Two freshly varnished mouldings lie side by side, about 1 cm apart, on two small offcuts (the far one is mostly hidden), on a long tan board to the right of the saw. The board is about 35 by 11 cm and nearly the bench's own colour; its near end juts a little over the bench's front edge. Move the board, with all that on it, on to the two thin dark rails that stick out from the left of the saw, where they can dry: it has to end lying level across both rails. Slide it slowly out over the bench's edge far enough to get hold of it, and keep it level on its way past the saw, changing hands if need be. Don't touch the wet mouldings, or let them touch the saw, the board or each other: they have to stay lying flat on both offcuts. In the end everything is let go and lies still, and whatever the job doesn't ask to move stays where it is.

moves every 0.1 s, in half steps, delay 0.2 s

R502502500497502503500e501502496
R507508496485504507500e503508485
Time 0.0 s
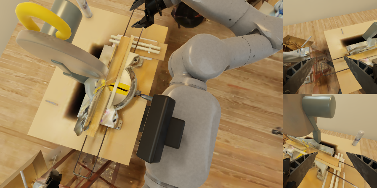C581 R488635355419558493492500600079e602607312 L416638195455585528552500585079e502578125

R520516496469508517500e506516470
R528520496457516528500e508524453
R537526502447524536500e509530437
R548530506440530546500e506536425
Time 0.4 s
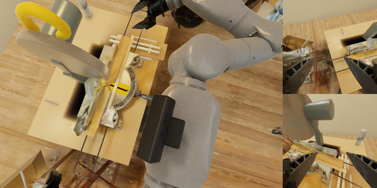C581 R491637353412545487495519598079e603610307 L416638195455585528552500585079e502578125

R561536515438540553500e500542416
R574548521437548557500e494544407
R589566522438556561500e484544401
R600590515437566559500e476544399
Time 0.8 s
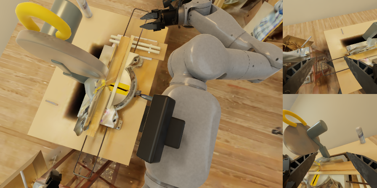C581 R502643356400504500503560580079e603617291 L416638195455585528552500585079e502578125

R606614497440570554500e469540396
R605632473445572547500e460536400
R595646446447572536500e455530405
R579648419449566530500e452524412
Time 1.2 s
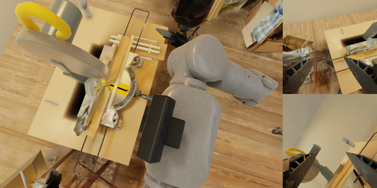C581 R524663357419476553504589546079e598625272 L416638195455585528552500585079e502578125

R560640401454560522500e450520423
R538622393460550513500e453514435
R521600399465538510500e460510447
R509572418473528506500e469506462
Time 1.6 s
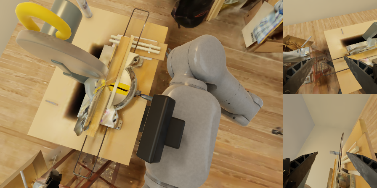C581 R538691339454489588502599514079e589629257 L416638195455585528552500585079e502578125

R501540449484516503500e480504476
R497514478494506501500e492502490
R499504496
hold
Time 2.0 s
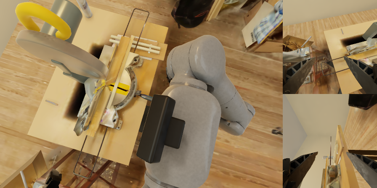C581 R540701328466499594500600501079e585630251 L416638195455585528552500585079e502578125

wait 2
R499506504500500500495
R496512509500500500495
R493526522498500498481
R489536533498500498483e503532542
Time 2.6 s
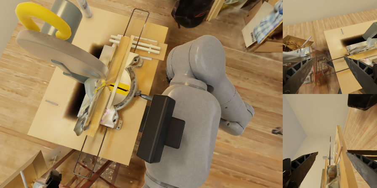C581 R539702328466499594500600501075e584632252 L416638195455585528552500585079e502578125

R486534540500500498477e502534549
R476530542500498498485
R481520543500498500486
R483508545500498500492
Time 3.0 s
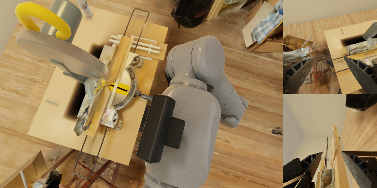C581 R536710336467502594502600498043e584637259 L416638195455585528552500585079e502578125

R487504542500500500491
R486498540502500500494
R490498529502500500495e503508524
R496498517e504504520
